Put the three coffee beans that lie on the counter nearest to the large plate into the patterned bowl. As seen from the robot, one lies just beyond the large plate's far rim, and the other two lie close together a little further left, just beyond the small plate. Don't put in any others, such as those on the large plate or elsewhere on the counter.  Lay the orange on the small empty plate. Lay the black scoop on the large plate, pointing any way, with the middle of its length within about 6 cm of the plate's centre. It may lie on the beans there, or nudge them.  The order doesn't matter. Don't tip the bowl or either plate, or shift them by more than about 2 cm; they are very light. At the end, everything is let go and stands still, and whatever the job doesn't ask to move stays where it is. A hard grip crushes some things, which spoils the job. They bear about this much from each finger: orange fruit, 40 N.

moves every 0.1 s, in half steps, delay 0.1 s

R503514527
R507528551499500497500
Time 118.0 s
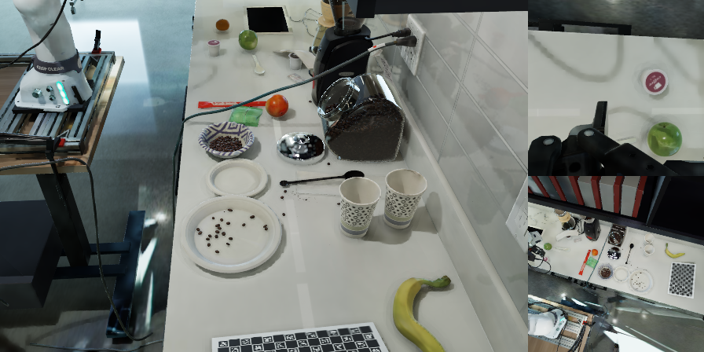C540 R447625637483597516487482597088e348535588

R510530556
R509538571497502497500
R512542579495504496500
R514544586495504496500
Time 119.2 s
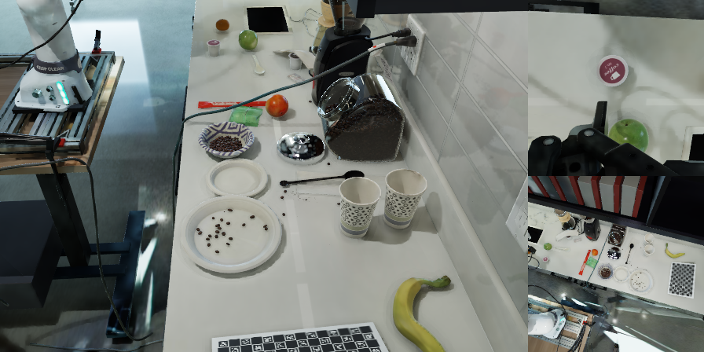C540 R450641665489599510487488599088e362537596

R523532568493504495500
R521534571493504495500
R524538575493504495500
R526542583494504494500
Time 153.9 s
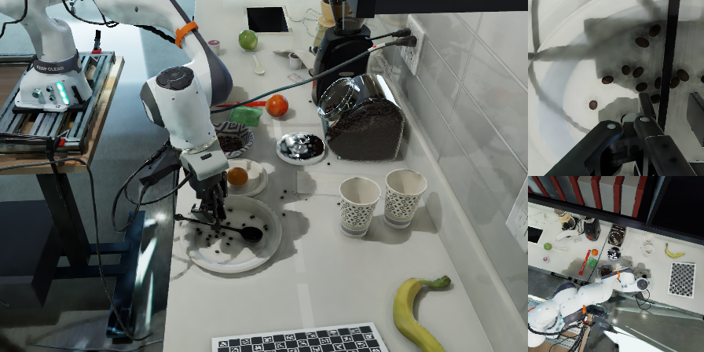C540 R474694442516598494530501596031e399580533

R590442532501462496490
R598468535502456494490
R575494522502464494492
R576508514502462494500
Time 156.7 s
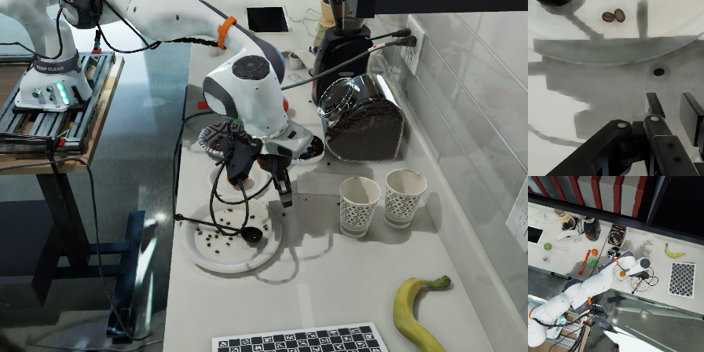C540 R510693456521598504483500599020e409604532

R501494498
hold
hold
R499500504
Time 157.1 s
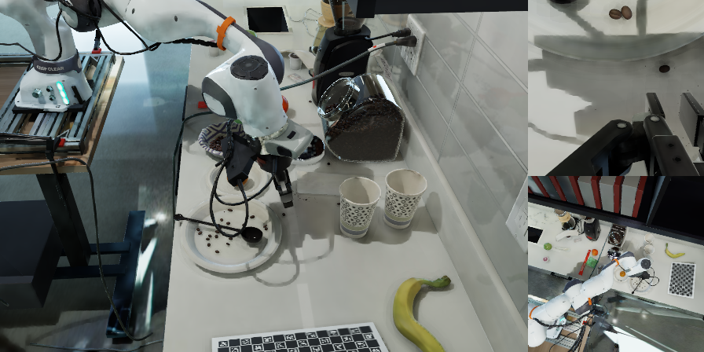C540 R511692455522597504483500599020e409605532

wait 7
R497510503
R497520503
R497526501
R500528500
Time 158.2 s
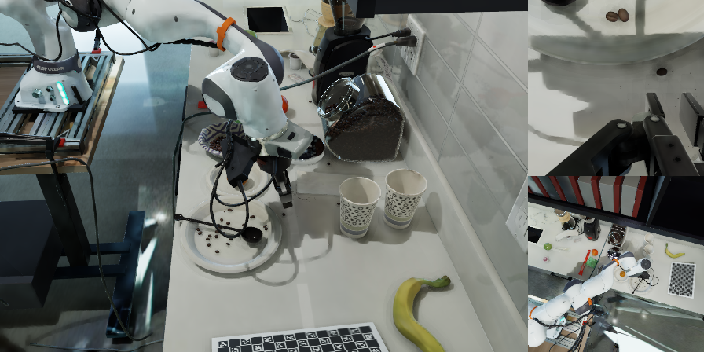C540 R510693456522598504483499598020e409606532

R503530499
R505530498
R506528494
R509524493
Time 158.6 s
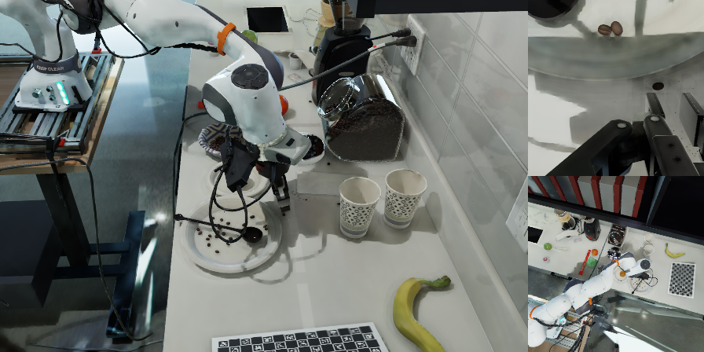C540 R509697457520598506482498598020e409607531

R512522491495502496500
R512520489495502496500
R514518490495502496500
R514518490495502496500
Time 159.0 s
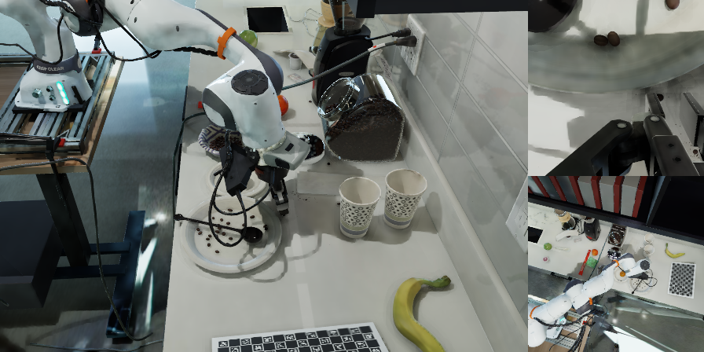C540 R508700457520598506482497598020e409608531

R517516489493502495500
R517514487493502495500
R517510487493500495500
R517508487493500495500
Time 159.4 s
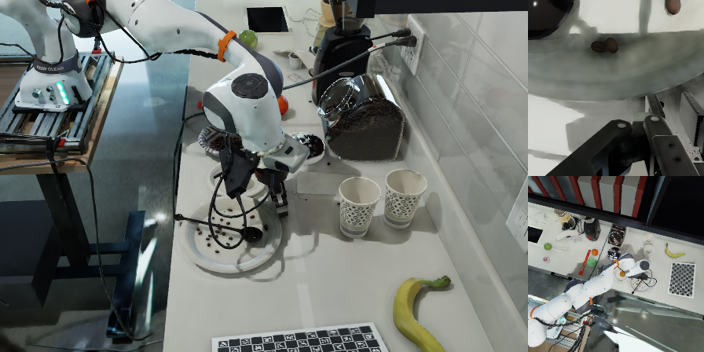C540 R508702457519598506482497598020e409609531

R517506487494502494500
R517506487496502494500
R515506488495502496500
R515506488495502496500
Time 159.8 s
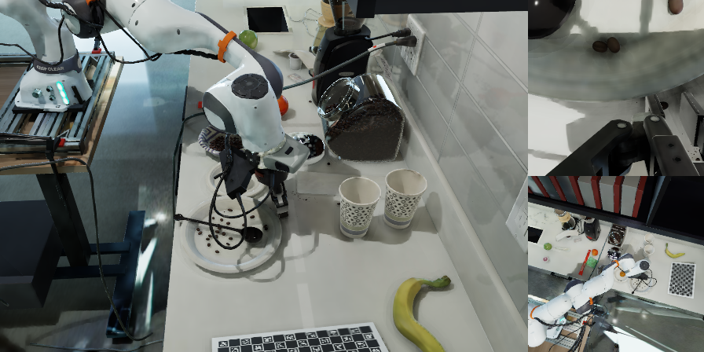C540 R508702457520598506482498598020e409609531

R514506490495502496500
R511504493
R506504496
R503504499
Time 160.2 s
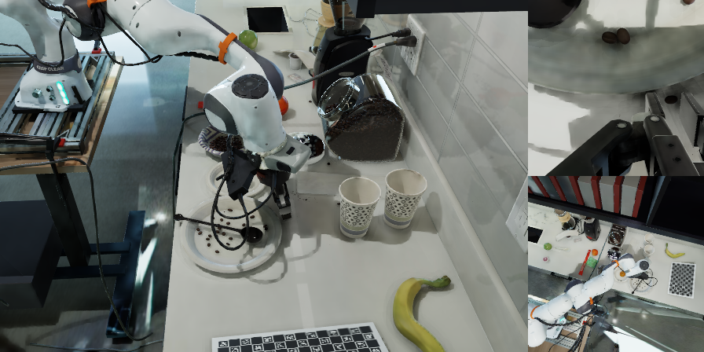C540 R510702456522598504482500598020e409611531

R500504500
R497504501
R497504501
R497504501
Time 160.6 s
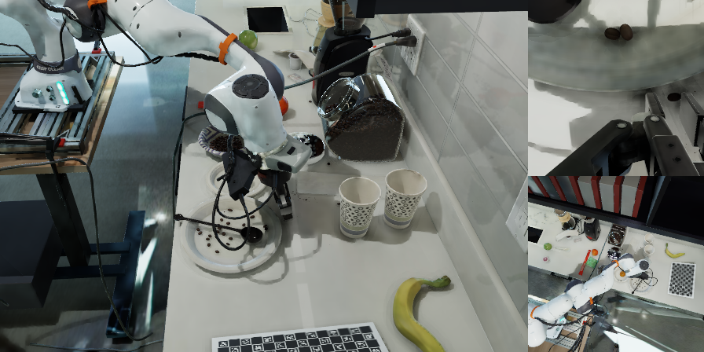C540 R511702456522597503482501598020e409611531

R497504501
R497504501
R497504501
R497504501
R497504501
R497502501
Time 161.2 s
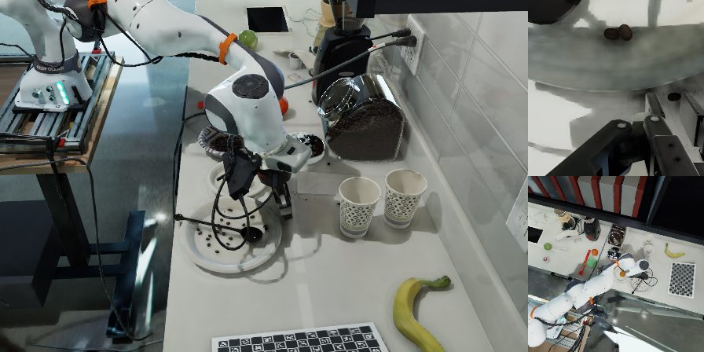C540 R511702455522597503483501599020e409611531

R497500501
R497500501500500500480
R497500501500500500480
R497500503502500501482
R496500505502498501492
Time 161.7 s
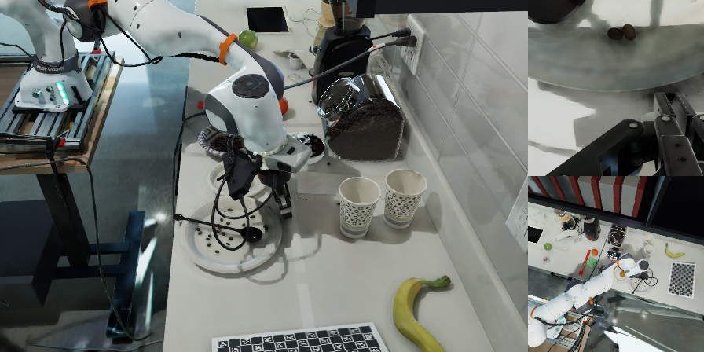C540 R511702455522597502483501599009e410611532

R496500505502498501492
R496500505502498501492
R496500505
R496500505
R496500505
R496500505
R499482508
R503464510
R508438513
R512412515
R507414511
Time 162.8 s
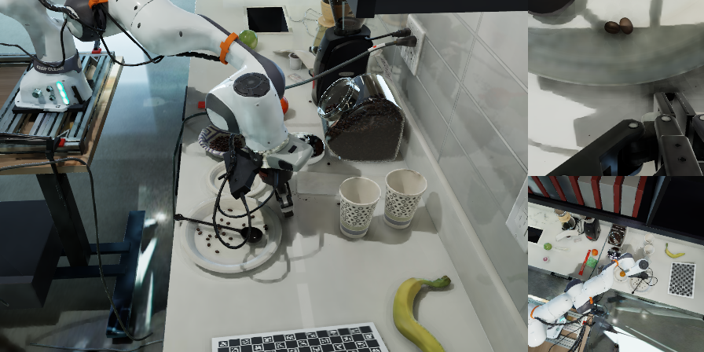C540 R512701456523597502483502599009e410611532

R499428508
R492450504
R487468502
R487474502
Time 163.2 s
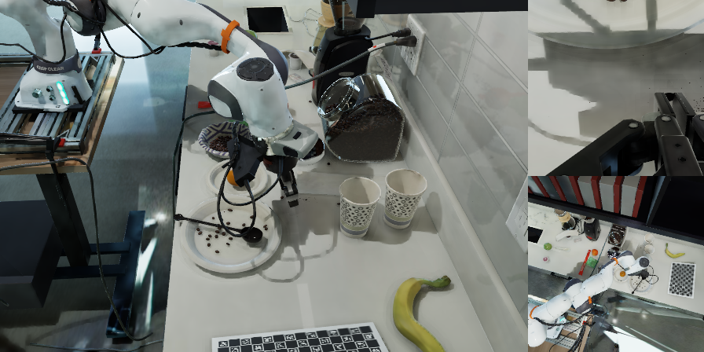C540 R514694457523597502483502598009e410608533

R489474502
R490474503
R493478502
R493486502
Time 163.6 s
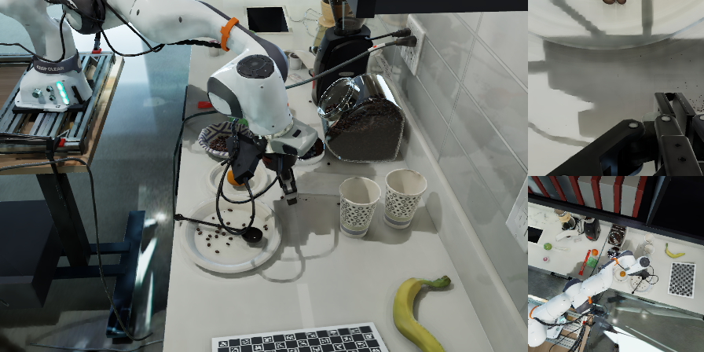C540 R513692457522597503483501598009e410607533

R493496502
R496502501
R497506501
hold
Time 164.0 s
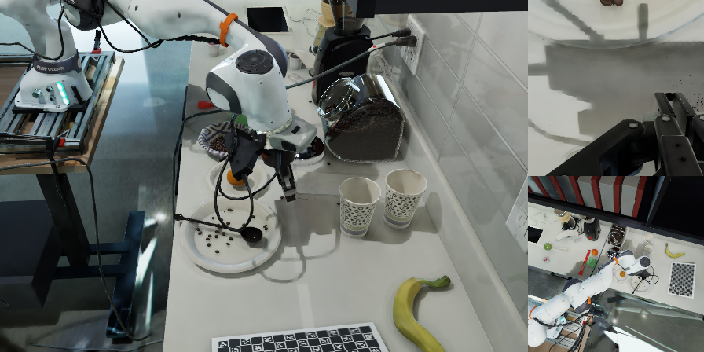C540 R512690457521598503483500598009e410605533

hold
R505498498
R505496498
R505498498
R505498498
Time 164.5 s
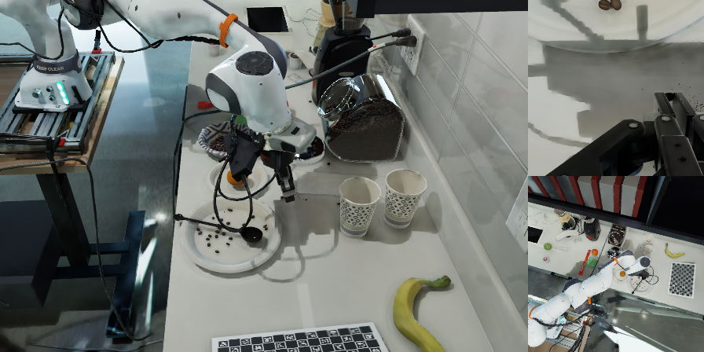C540 R512691457521598504483500598009e410605533

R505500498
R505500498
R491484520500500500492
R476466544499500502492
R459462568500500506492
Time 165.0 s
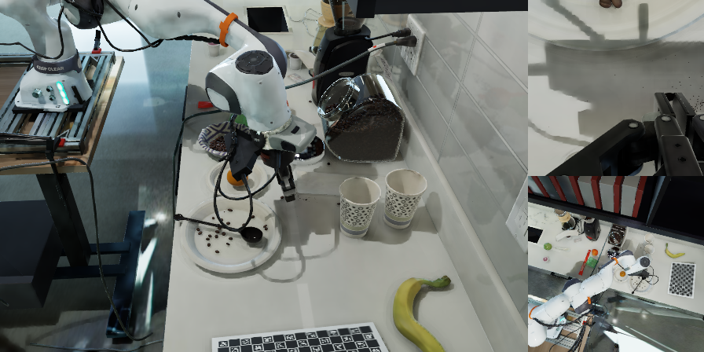C540 R512690457522598503483501599009e409602533

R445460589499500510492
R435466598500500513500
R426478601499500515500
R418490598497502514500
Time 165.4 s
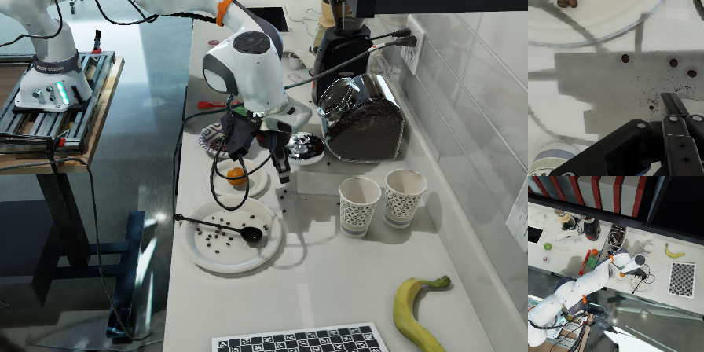C540 R508685468519598504482500598000e408587538

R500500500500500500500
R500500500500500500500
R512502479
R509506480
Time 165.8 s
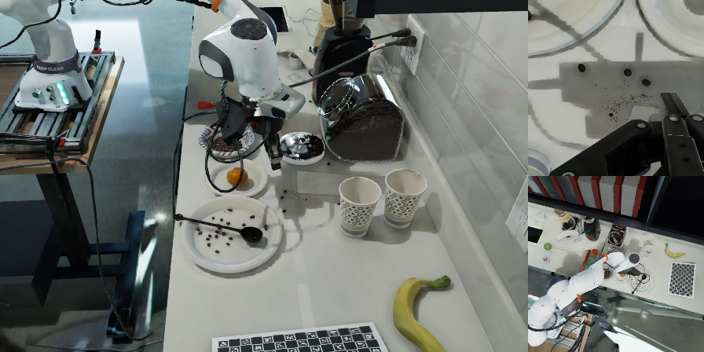C540 R505684476516599504480499598000e406578542

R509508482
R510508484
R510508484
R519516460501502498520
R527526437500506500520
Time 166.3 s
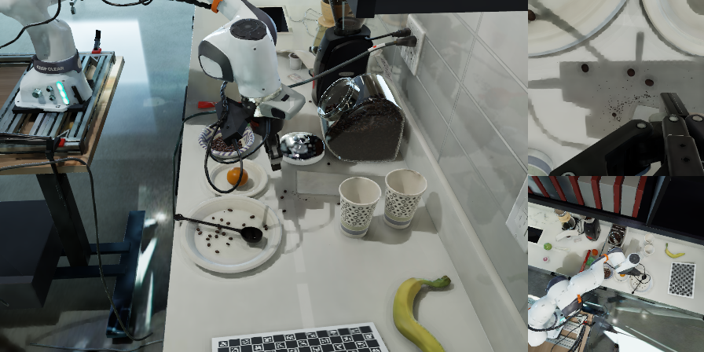C540 R505684475517599504481500598002e406579542

R522524444502504501517
R523526447502520501507
R526526452502534501500
R526522456501544503500
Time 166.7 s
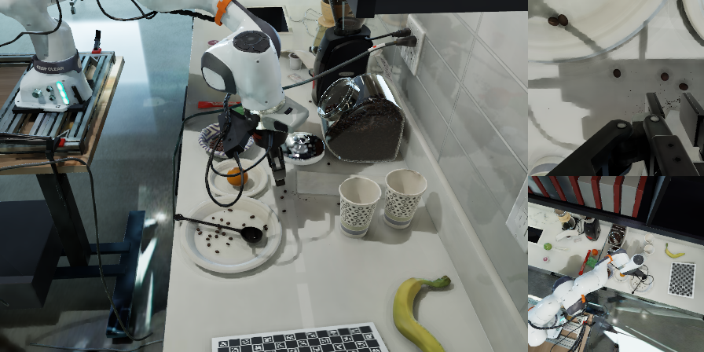C540 R506687466517599502486500599020e408587538

R527520461501546503500
R525516473501536503500
R524512479501526503500
R522510485501520503500
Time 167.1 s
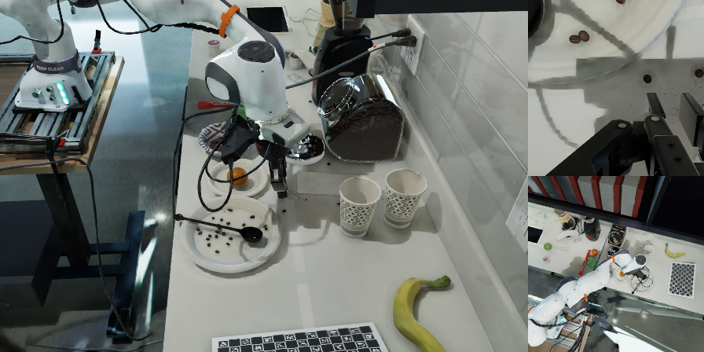C540 R508690461516599499505500600020e410595536

R521508484499516502500
R519510483499514502500
R516510485499512502500
R515510486499512502500
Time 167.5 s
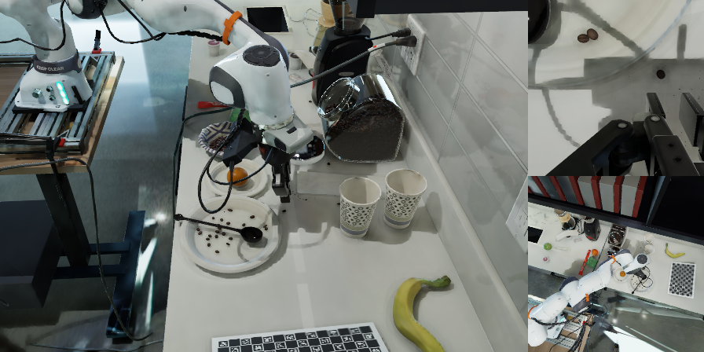C540 R510691458515599498512500599020e411601535

R513508488500510500500
R512506491502508501500
R508502496502506501500e503538497
R507500498e501528498
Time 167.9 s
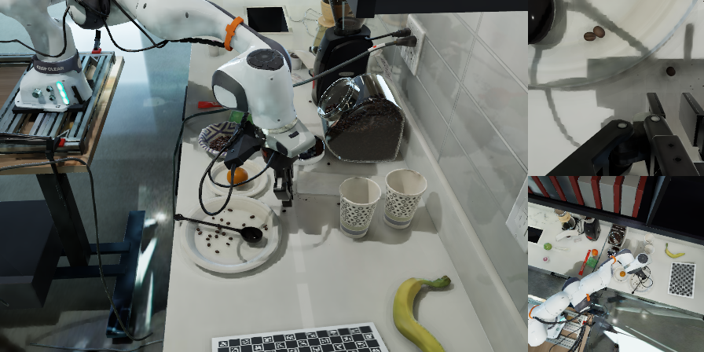C540 R511693456515599497516501599020e412607535

R506500500
R504500501
hold
hold
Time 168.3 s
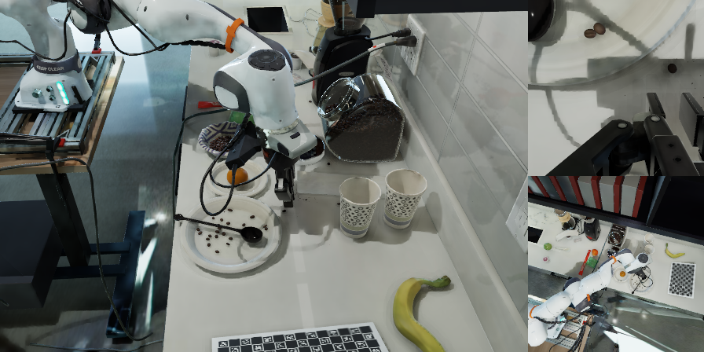C540 R512693456514599497517500599020e412610534

hold
hold
hold
hold
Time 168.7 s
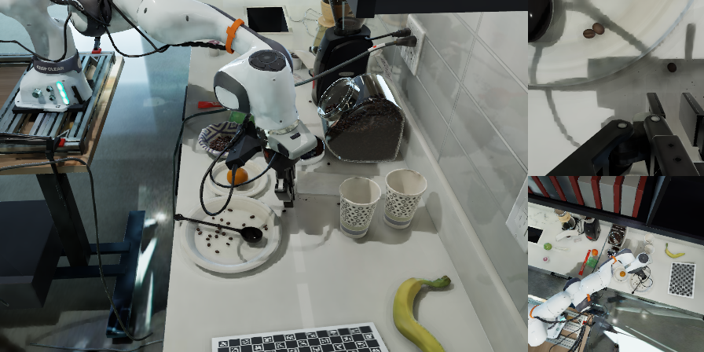C540 R512693456514599497518500598020e412611534

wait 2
R495504509
R492510516
R492518516
R492522516
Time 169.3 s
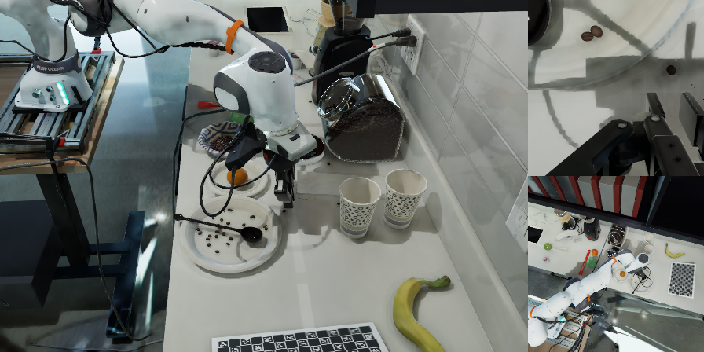C540 R512694456514599498518499598020e412611534

R493522513
R494520511
R497518508
R500516506
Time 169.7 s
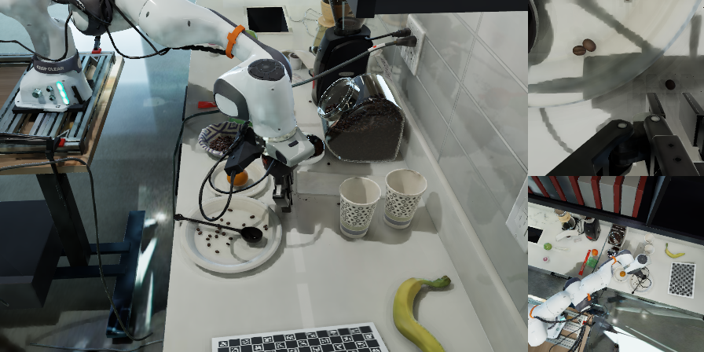C540 R511698457514599498518499598020e412611535

R502510505
R502512505
R505516504
R505520504
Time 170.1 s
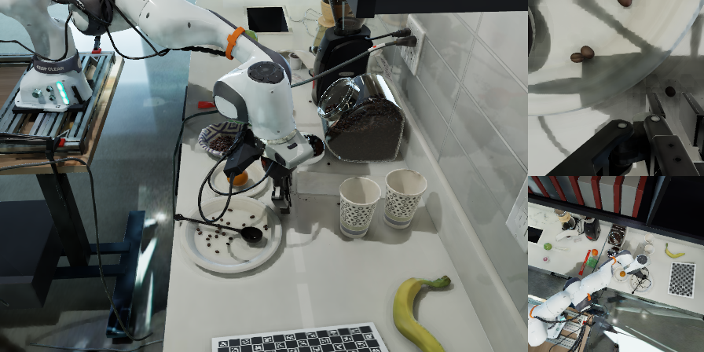C540 R510700458513599499519499598020e412611535

R505520504
R506518502
R508516503
R508512503
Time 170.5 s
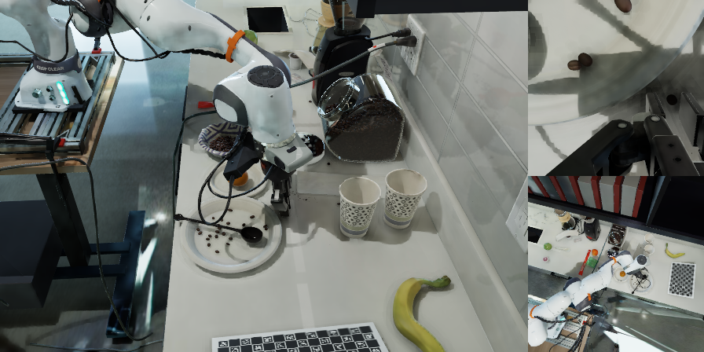C540 R510702458513599499519499598020e412611535

R508508501
R508508501
R508508501
R508508501
R505508504
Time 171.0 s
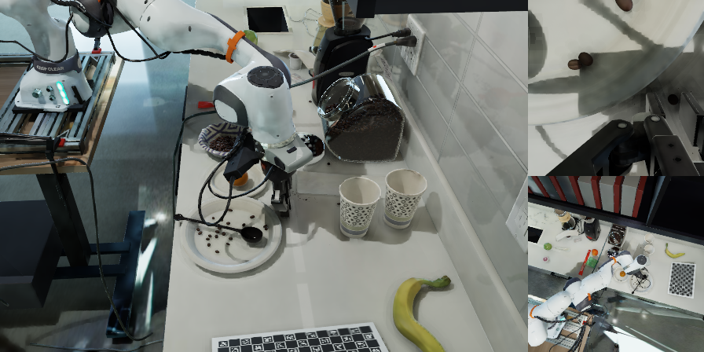C540 R510702458514599498519499598020e412612535

R502508505
R498508506
R495508507
R494508506
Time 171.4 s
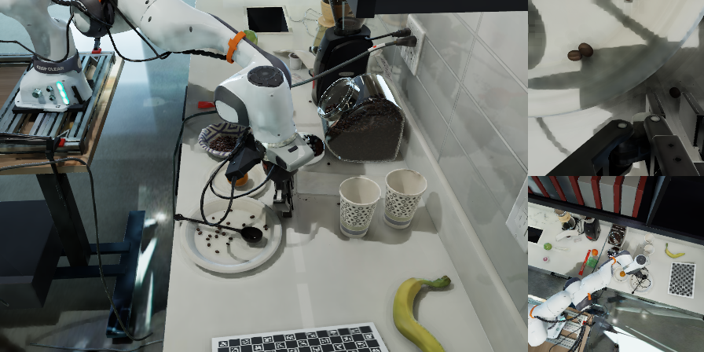C540 R512702457515599497518501598020e412612535

R494508506
R494508506
R494508506
R494508506
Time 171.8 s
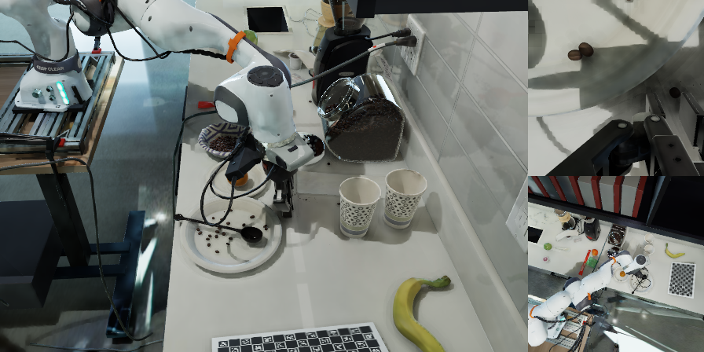C540 R512702457515599496518501598020e412611535

R494502506
R494496506
R494492506
R492486506
R487484508
R482480508
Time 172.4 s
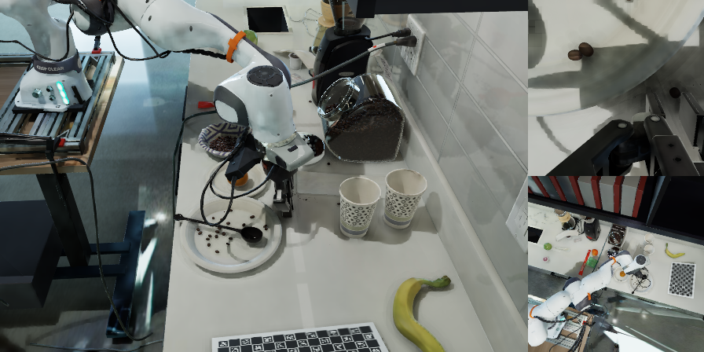C540 R511702457515599496518501598020e412610535

R482480508
R485480507
R490480505
R494480504
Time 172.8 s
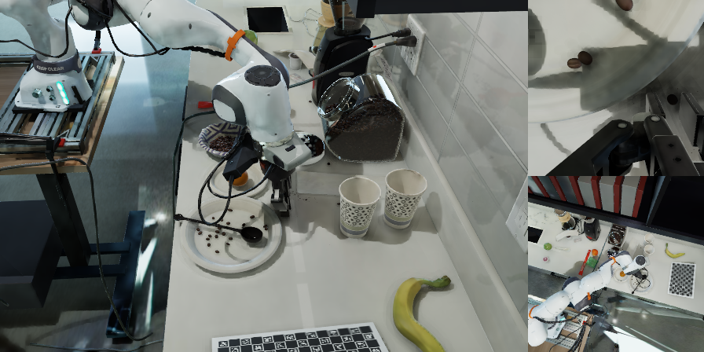C540 R510702458515599497518501598020e412608536

R497480503
R497480503
R497480501
R499484502
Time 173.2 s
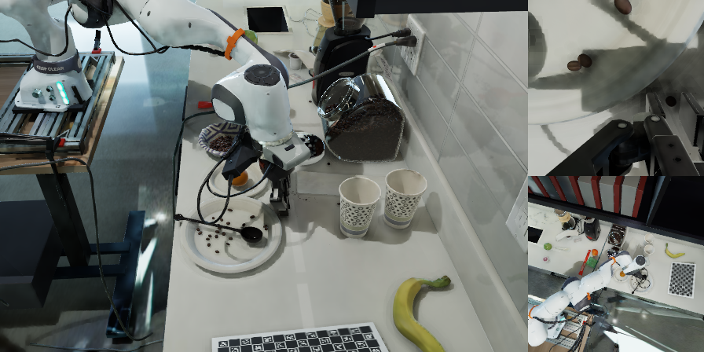C540 R510701458515599497518500598020e412606536

R499490504
R497496503
R497502503
R497502503
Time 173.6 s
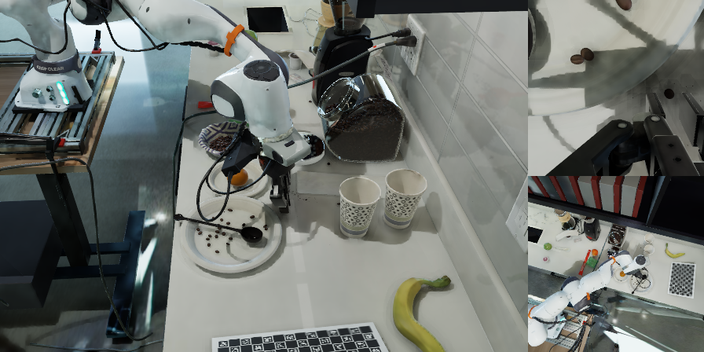C540 R510699458515599497518501598020e412605536

hold
hold
hold
R503504499
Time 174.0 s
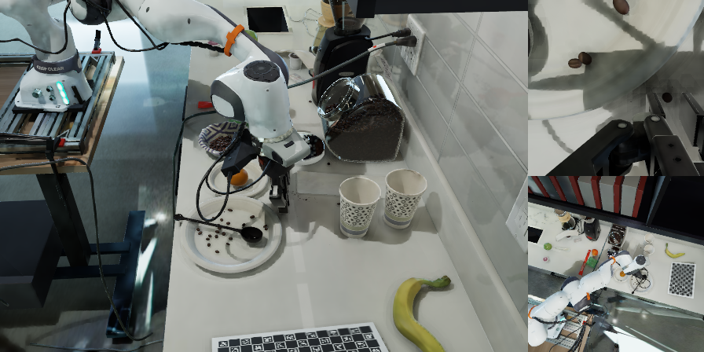C540 R509700458514599497518500598020e412605536

R505510498
R506514496
R508518494
R512522491
R512524489
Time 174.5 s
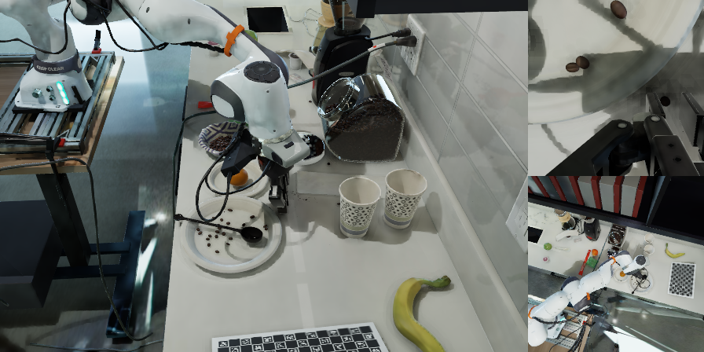C540 R509700459513599498518499598020e412605536

R515520488
R513516488
R513512488
R511508487
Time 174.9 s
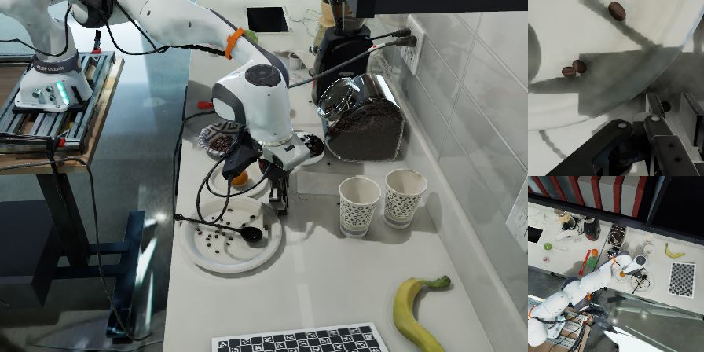C540 R509702459513599498517499599020e412607536

R511508487
R511508487
R511508487
R510508489
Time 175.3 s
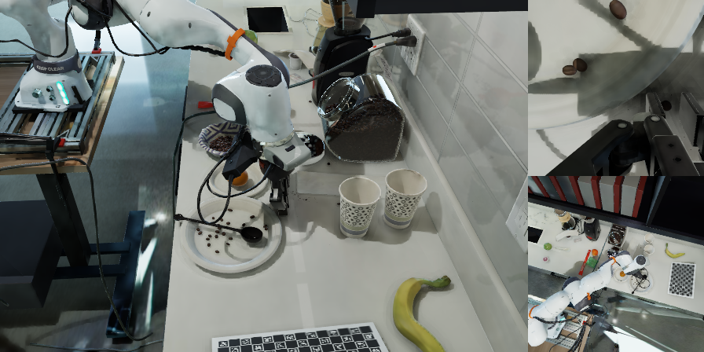C540 R509702459513599499517499599020e412608535

R510508489
R508508490
R507508492
R500500500500500500500
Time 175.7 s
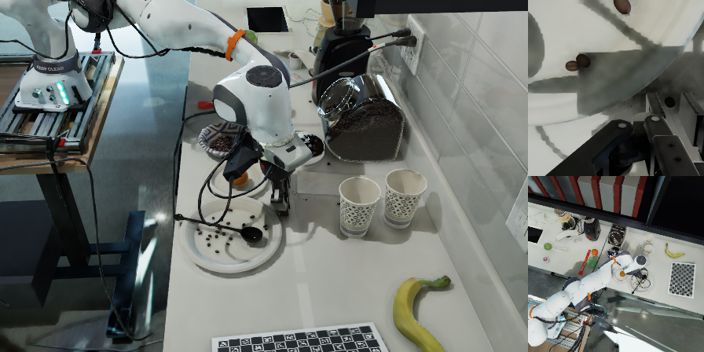C540 R510702458514599498517499599020e412609535

hold
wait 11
R500500500500500500480
R500500500500500500480
R500500500500500500483
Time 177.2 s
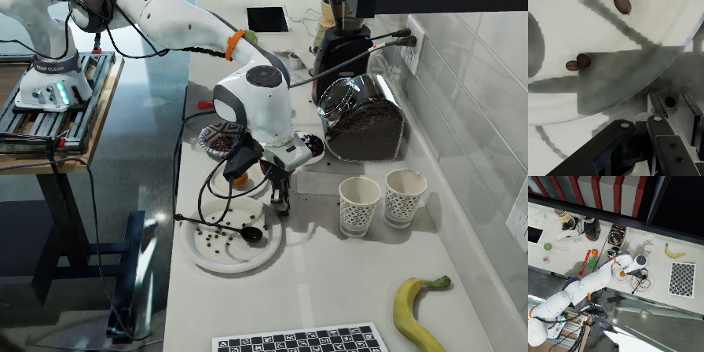C540 R510702458514599498517499599017e412609535

R501500503500500500493
R501500503500500500493
R501500503500500500493
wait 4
R503482503
R507464505
R510438508
R514410509
R511416506
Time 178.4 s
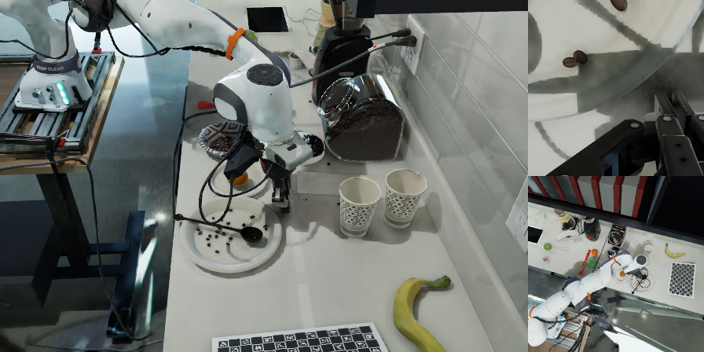C540 R510700459514599499516499599007e412608535

R504434501
R499458497
R495476496
R495484496
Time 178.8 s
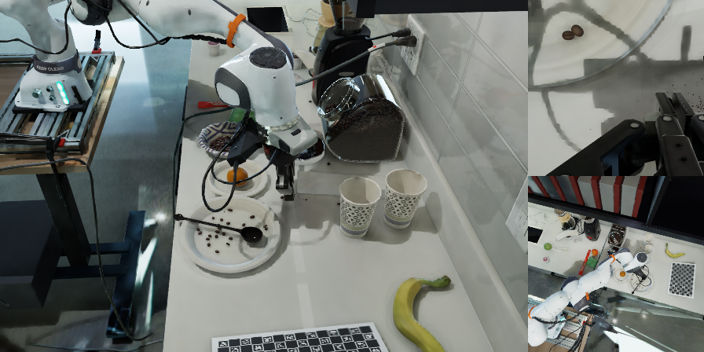C540 R512693460514599499515499599007e412605536

R496482494
R496482494
R495484496
R493488495
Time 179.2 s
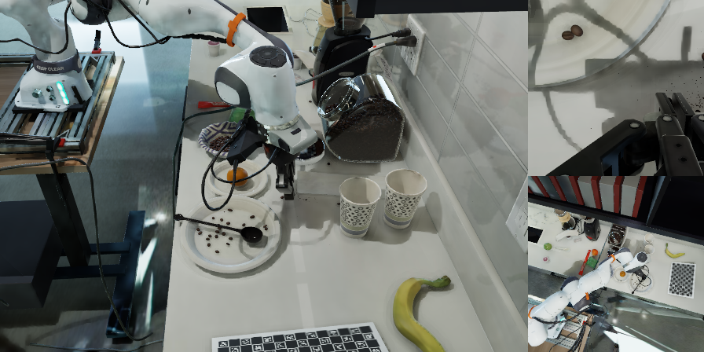C540 R512692460514599499517499599007e412605536

R493494495
R494500498
R496504501
R497504501
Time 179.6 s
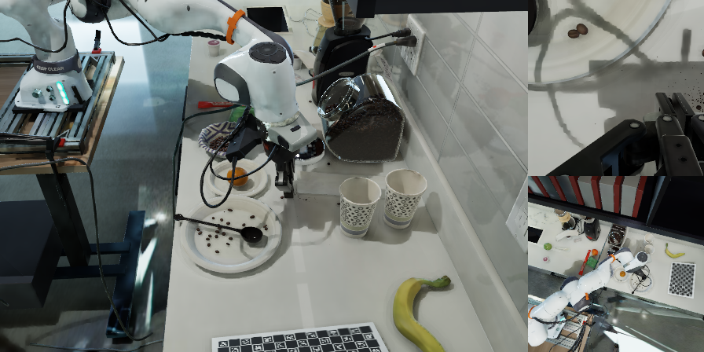C540 R512690459514599499517499599007e412604536

hold
hold
hold
hold
